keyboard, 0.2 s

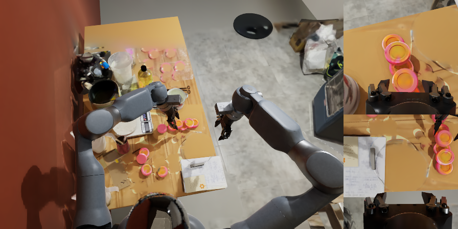R 229 983 458, -17 98 -3, -13 1 99, 71. L 40 1104 572, 35 94 -5, -13 -1 -99, 67. Camera 1146, 0 87 50, 100 -1 0

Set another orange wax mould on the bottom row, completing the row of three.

L> a14 r19 s12 e1 j1 z5
